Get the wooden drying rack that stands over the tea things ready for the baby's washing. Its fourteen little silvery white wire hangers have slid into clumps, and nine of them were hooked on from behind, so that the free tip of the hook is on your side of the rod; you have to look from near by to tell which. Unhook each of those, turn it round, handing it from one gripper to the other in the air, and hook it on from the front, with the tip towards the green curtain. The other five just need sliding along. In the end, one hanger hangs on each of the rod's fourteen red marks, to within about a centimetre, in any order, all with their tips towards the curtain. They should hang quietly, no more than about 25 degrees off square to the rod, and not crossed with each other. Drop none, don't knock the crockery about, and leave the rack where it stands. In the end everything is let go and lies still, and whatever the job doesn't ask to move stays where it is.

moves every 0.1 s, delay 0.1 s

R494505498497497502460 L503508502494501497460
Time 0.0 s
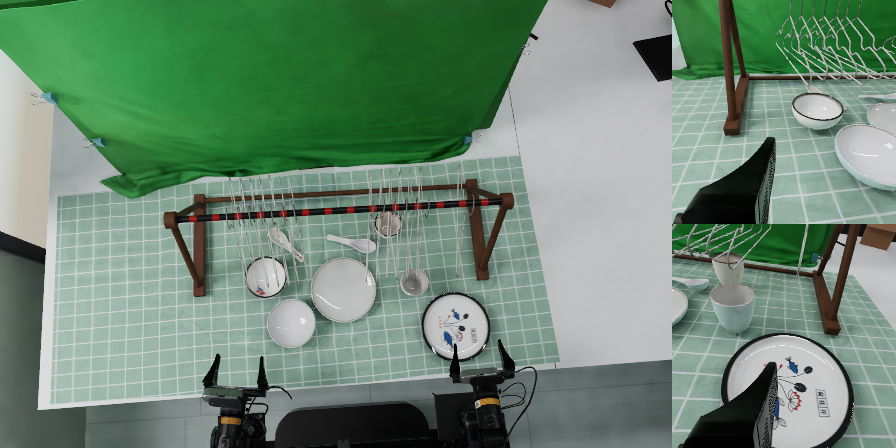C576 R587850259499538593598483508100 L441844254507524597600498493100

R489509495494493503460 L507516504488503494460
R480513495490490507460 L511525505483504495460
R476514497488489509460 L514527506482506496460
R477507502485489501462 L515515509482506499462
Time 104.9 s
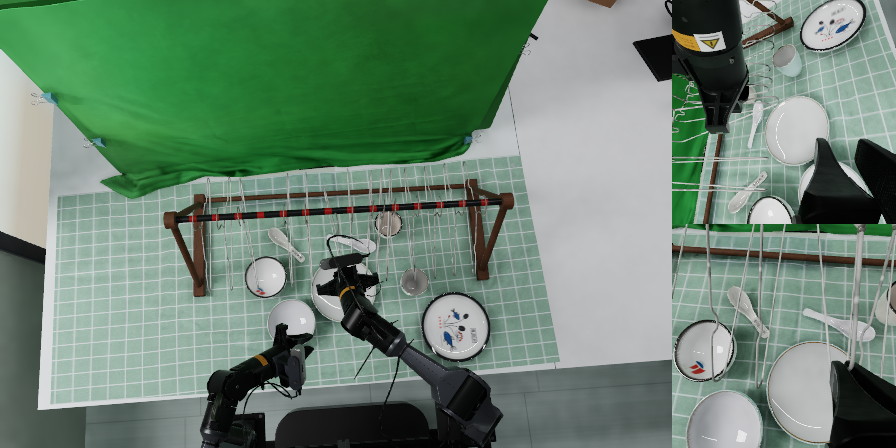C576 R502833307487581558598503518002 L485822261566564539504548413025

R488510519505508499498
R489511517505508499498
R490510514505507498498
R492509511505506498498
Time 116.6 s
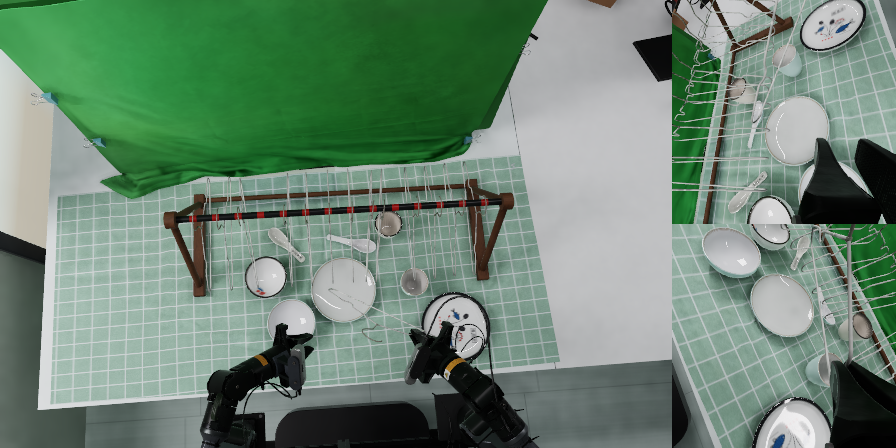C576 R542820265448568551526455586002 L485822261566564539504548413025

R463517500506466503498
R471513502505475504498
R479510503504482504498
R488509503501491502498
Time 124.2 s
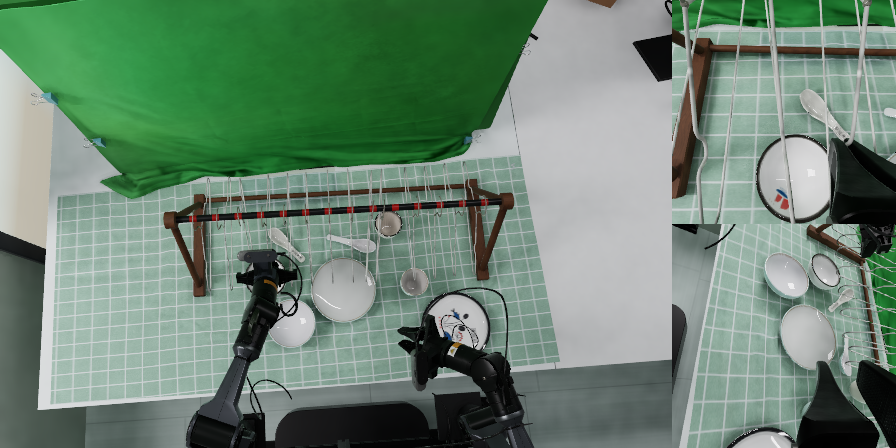C576 R538820264432567532491450586025 L458841314498577563600499505002

hold
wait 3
L500502500
L499506500
L499506499
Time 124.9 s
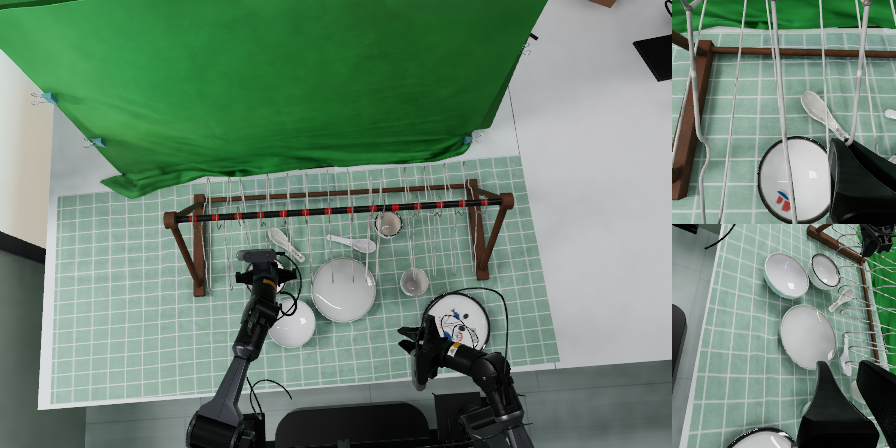C576 R538820264432567532491450586025 L458841314498577564600499505002

L499505499
L500503499
hold
L500502499499499500514
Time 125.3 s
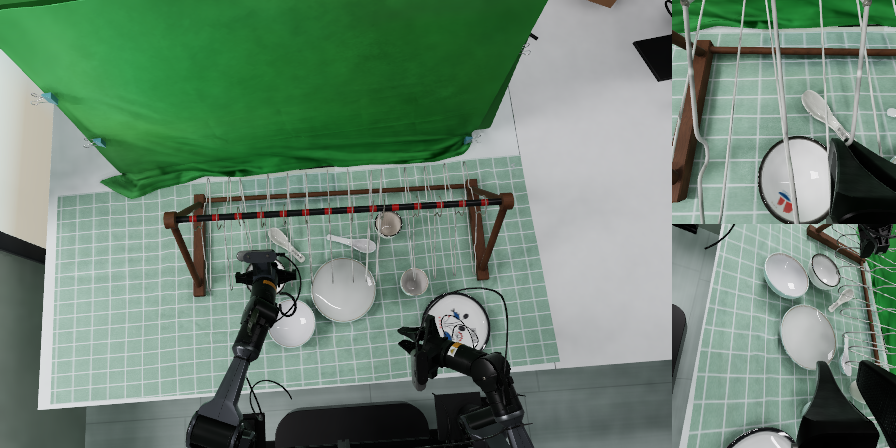C576 R538820264432567532491450586025 L458842314498577564600499504002

L500501499499499500513
L500496494499499500510
L501490489
L498480486502501504500
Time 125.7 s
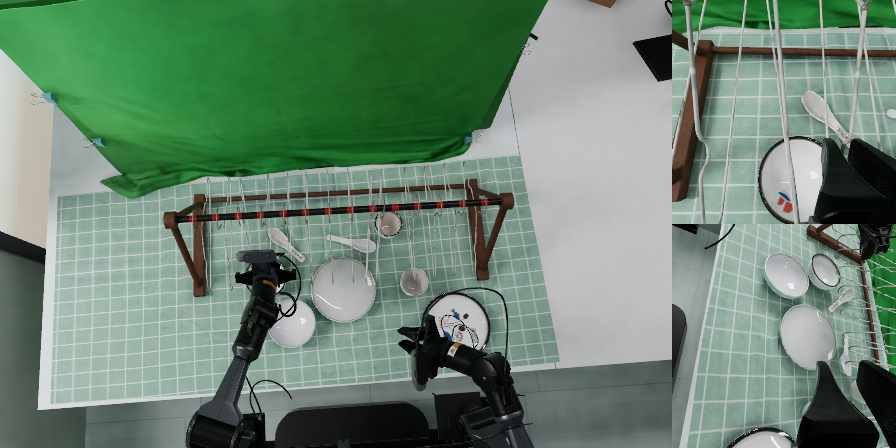C576 R538820264432567532491450586025 L457841313497576564600499505014

L496473484505503507500
L488477485506498506500
L479486486506492504500
L476498488504487500500
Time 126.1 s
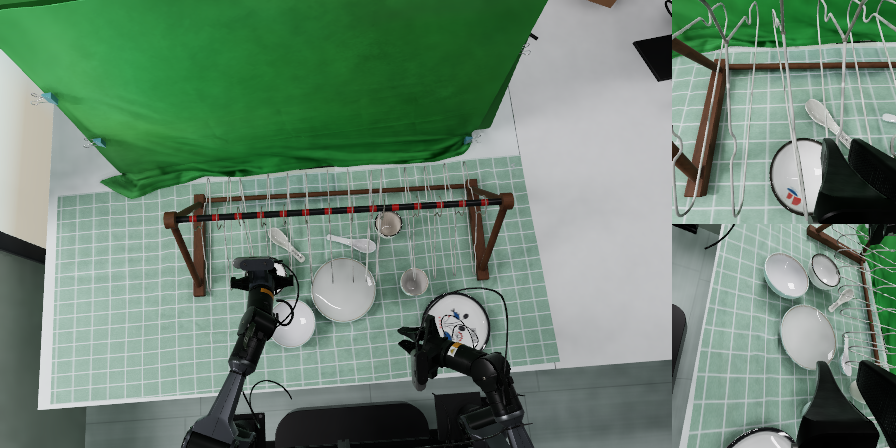C576 R538820264432567532491450586025 L454832310493571570600503507014

L478505489502485497500
L485506493501489497500
L491504495500494498500
L496502496
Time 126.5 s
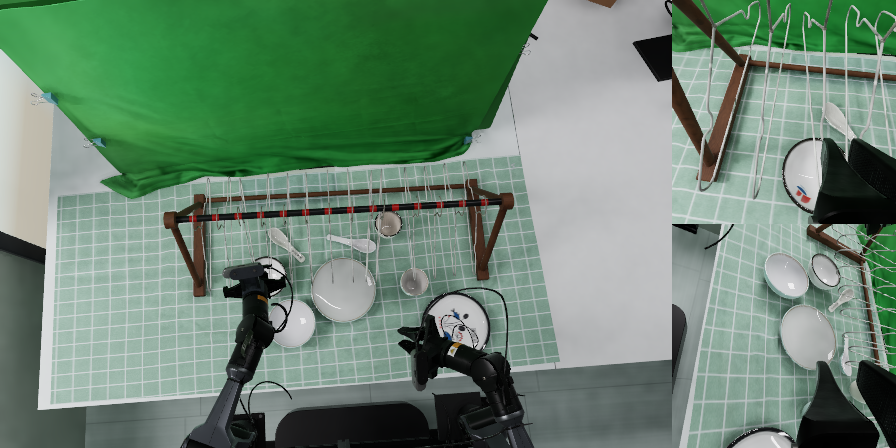C576 R538820264432567532491450586025 L450833308487569571598500518014

L497501497
L497501498
L498501498
L498501498
L498502498
L498501498
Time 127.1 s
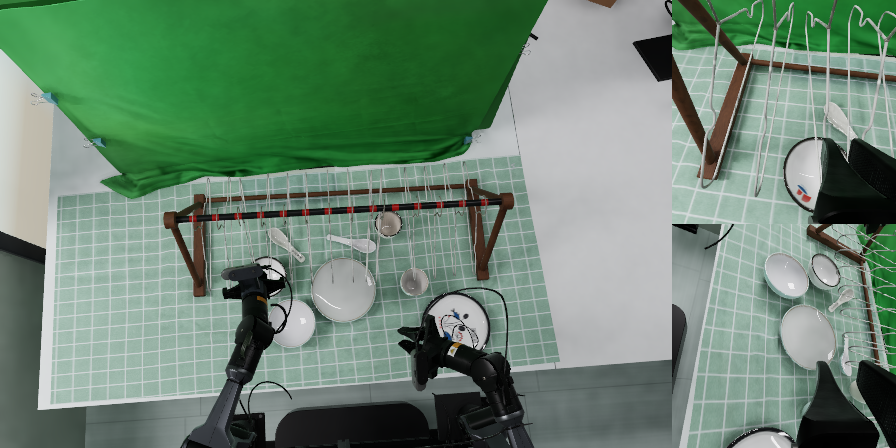C576 R538820264432567532491450586025 L449833307487569571598500518014

L499501499
hold
hold
hold
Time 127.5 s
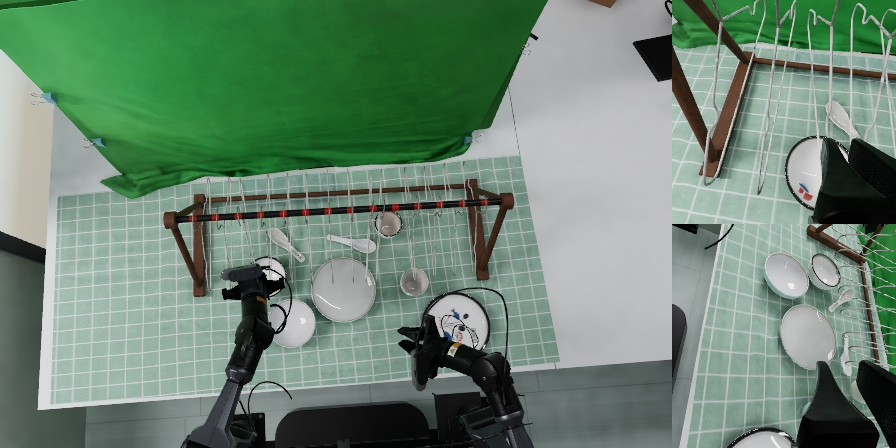C576 R538820264432567532491450586025 L449833307486569571598500519014

hold
L498508509
L496516517
L497520522
L499520524
L501513519
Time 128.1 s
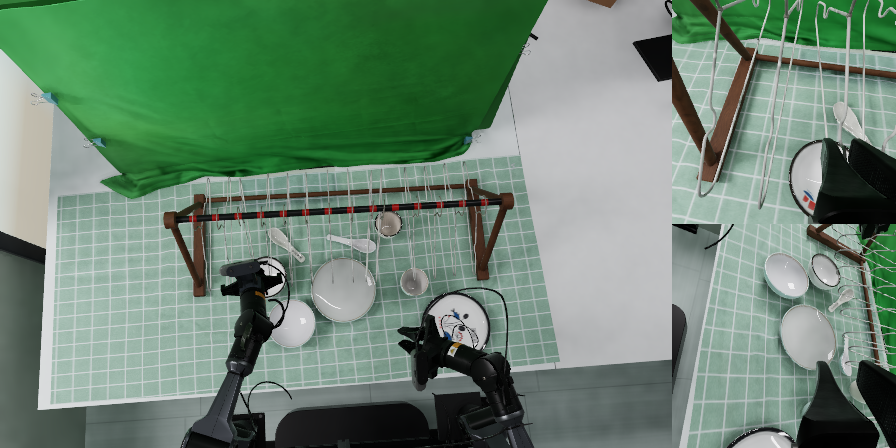C576 R538820264432567532491450586025 L447838311485570570598501521014

L502506514
L503500510502502500500
L503498508502502500500
L503498507
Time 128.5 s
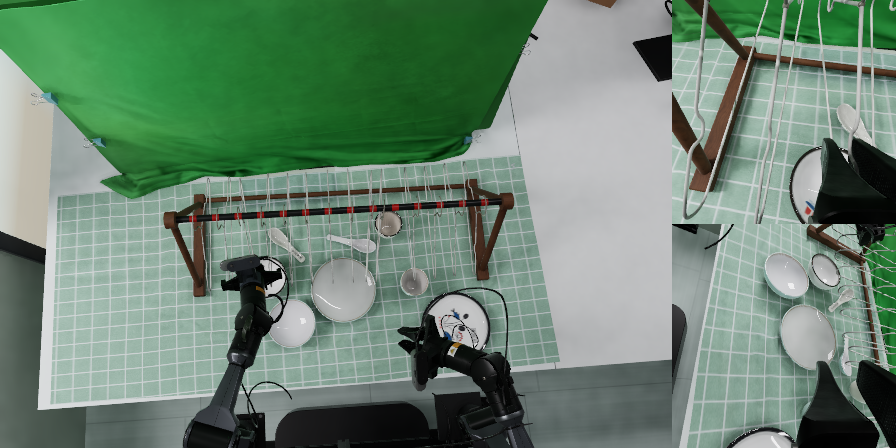C576 R538820264432567532491450586025 L446841313485570569598501520014

L503498506
L504498506502502500485
L504498506502502500485
L503499505
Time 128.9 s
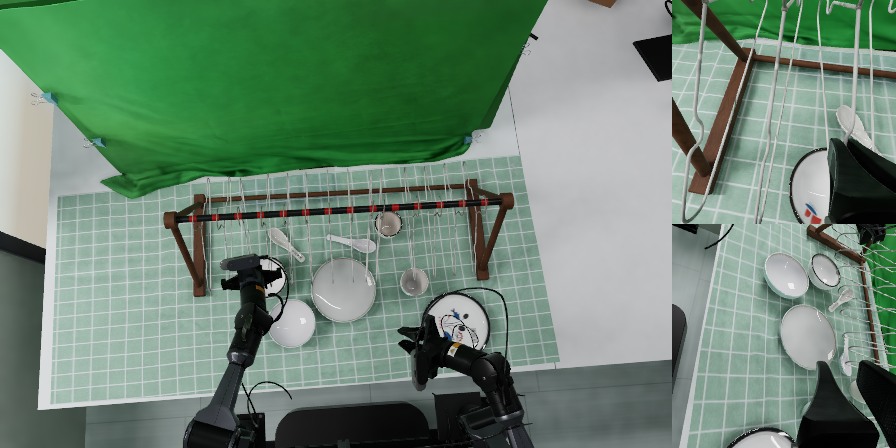C576 R538820264432567532491450586025 L447841314485570570598501520003

L502499503
L501495501
L501492500
L500490500
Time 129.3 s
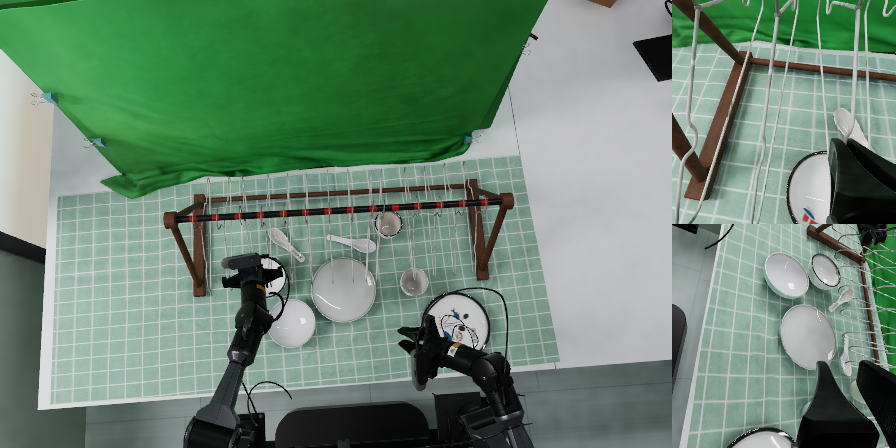C576 R538820264432567532491450586025 L447841315486569571598500519002

L500491498
L499494497
L498496496
L498497496
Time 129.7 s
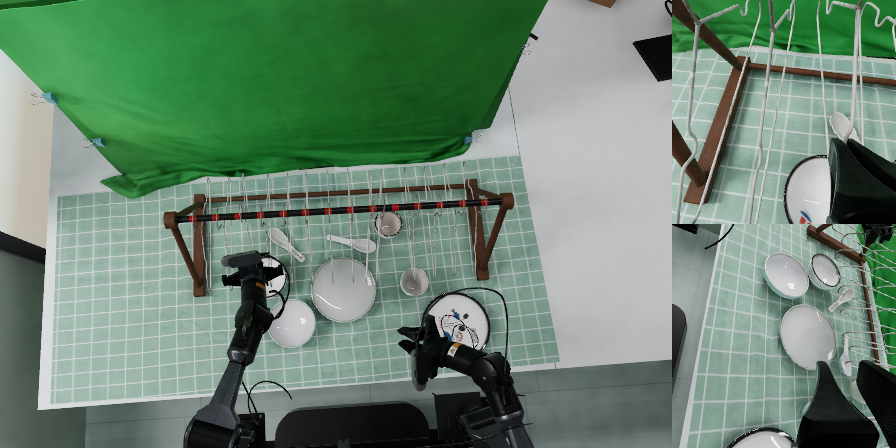C576 R538820264432567532491450586025 L448839316487569571598500518002

L498497496
L498497496
L498497496
L499497497
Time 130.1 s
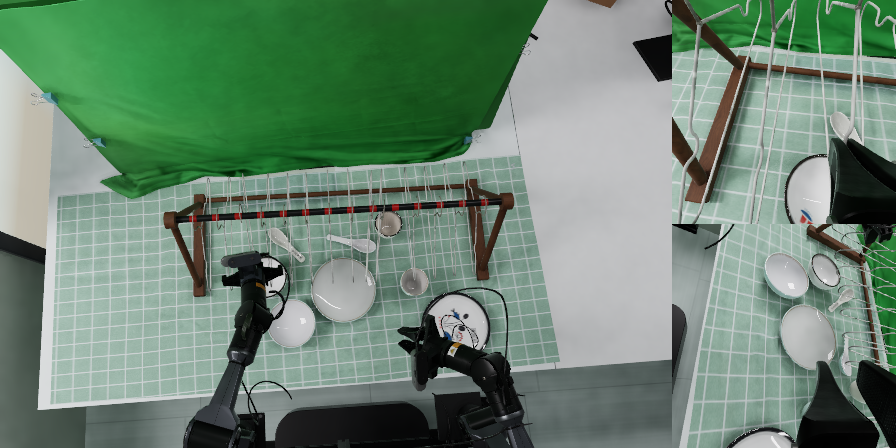C576 R538820264432567532491450586025 L447839315487569571598500518002

L499498498
hold
hold
hold
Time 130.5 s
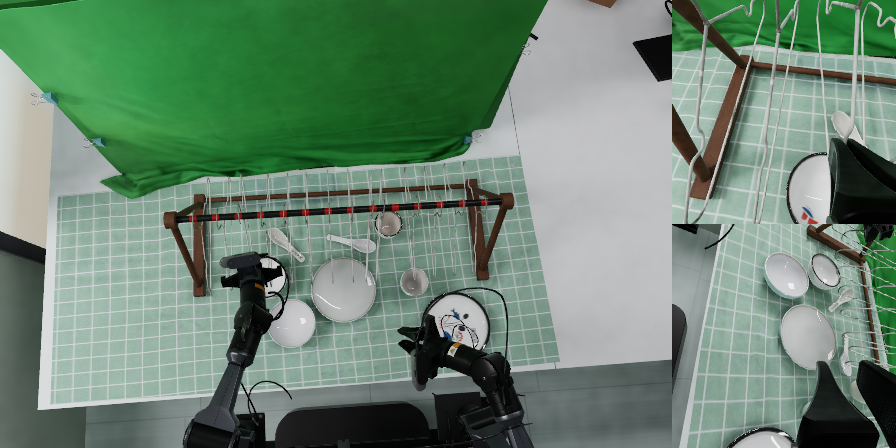C576 R538820264432567532491450586025 L447838315486569571598500519002

hold
L500496504498500501498
L499491507496499503498
L497490512492499507498
L495495514488500510498
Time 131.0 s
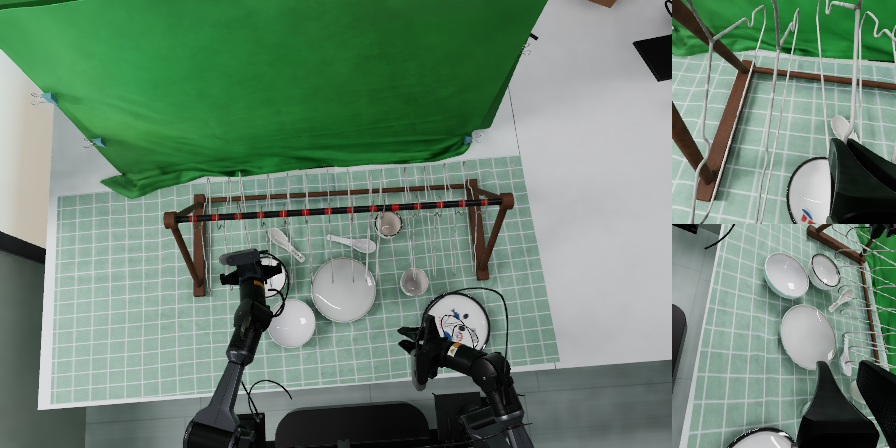C576 R538820264432567532491450586025 L446834317484570569598503520002

L492507511487502513498
L491517507487504515498
L490524500490504516498
L490526495492505515498
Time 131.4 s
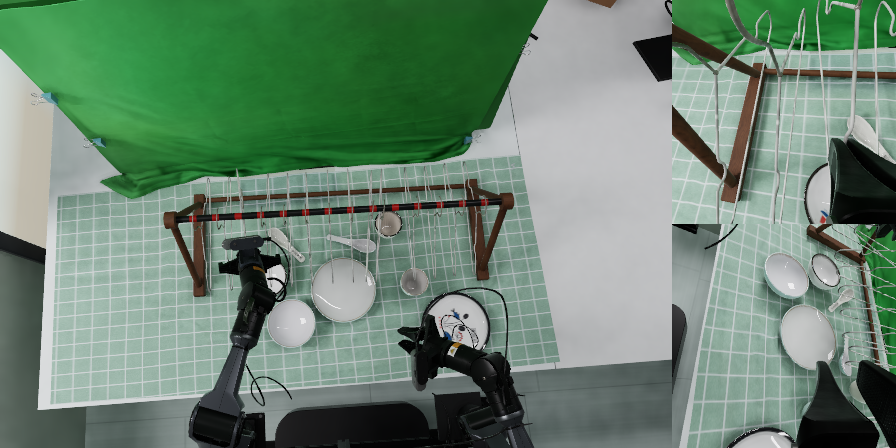C576 R538820264432567532491450586025 L444836320475575561597519516002

L492524489496505514498
L493523484497505512498
L497519482500505508498
L499512481502505504498
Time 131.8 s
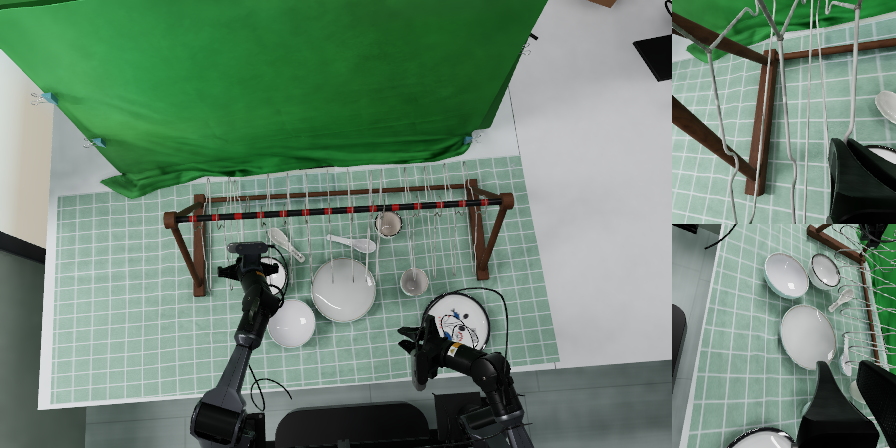C576 R538820264432567532491450586025 L440843315467575558594534510002

L502507480504504500498
L504504478504504498498
L506500477504503496498
L507498477504503495498
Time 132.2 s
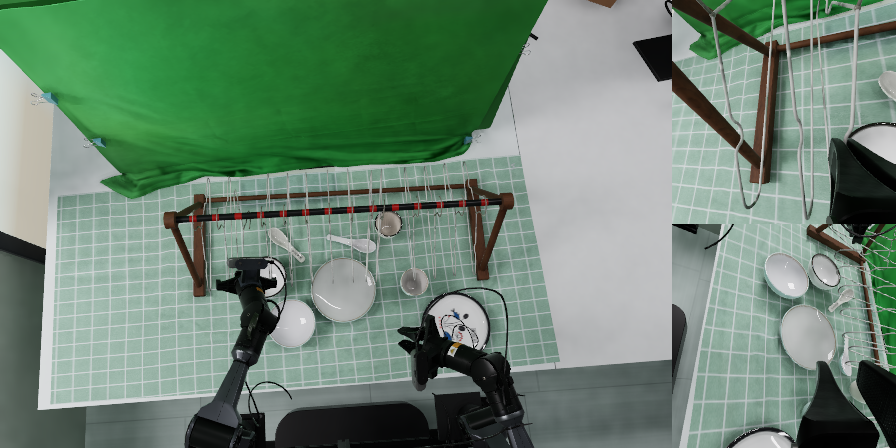C576 R538820264432567532491450586025 L440844308469573561594533508002

L508493474504504495498
L509490470504504496498
L509480458504508499498
L509473447504511502498
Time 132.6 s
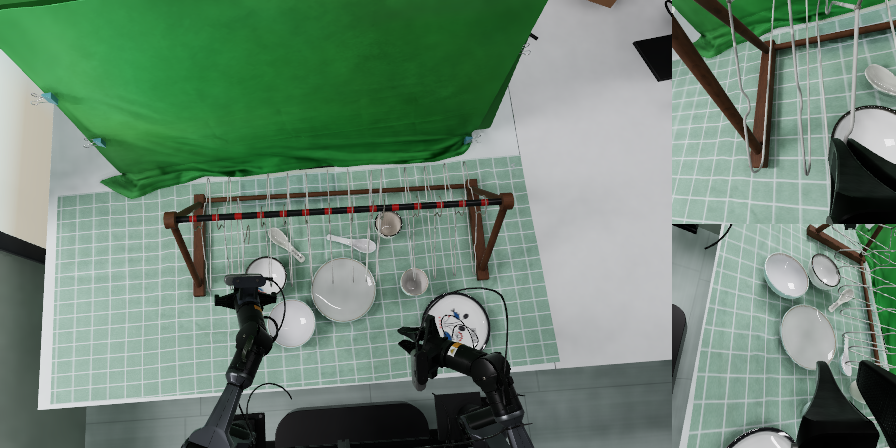C576 R538820264432567532491450586025 L442840299475571566596528506002

L497465438504517514498
L486460433504521526498
L483462442504524530498
L484465452504526531498
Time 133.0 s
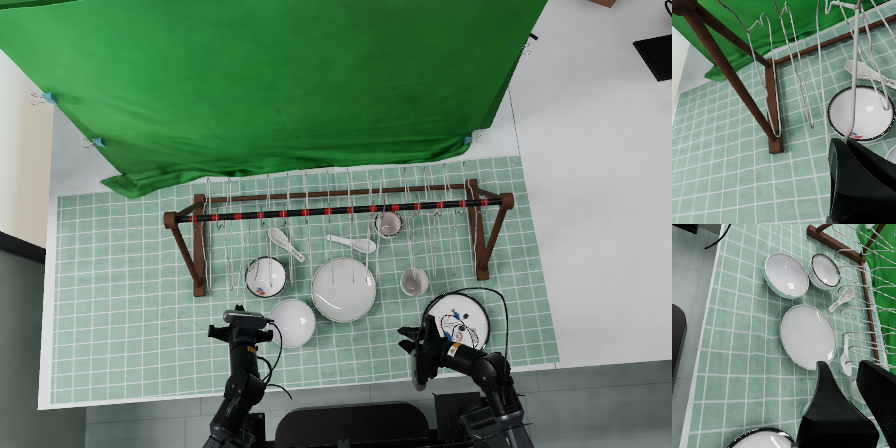C576 R538820264432567532491450586025 L441825279480562576591541491002

L500477467503527523498
L514487477501528515498
L538500483496533504498
L558509486492538499498
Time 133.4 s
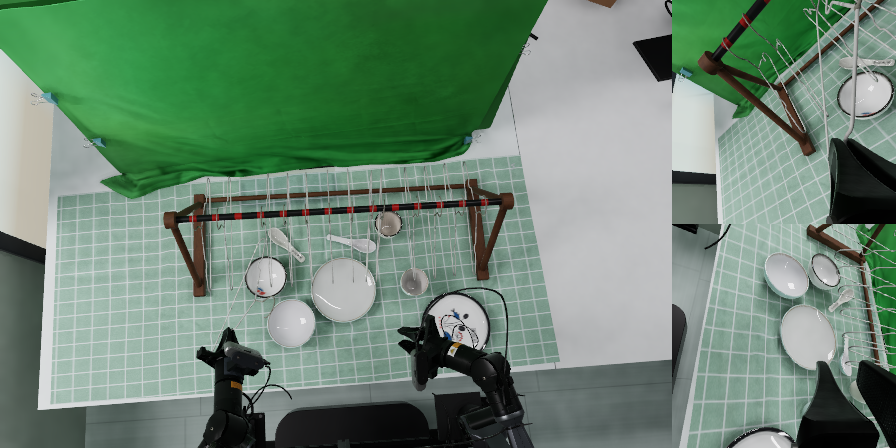C576 R538820264432567532491450586025 L441816267490555583573561469002

L575512491491544495498
L583512494492546493498
L586513498495546492498
L586514501496545492498
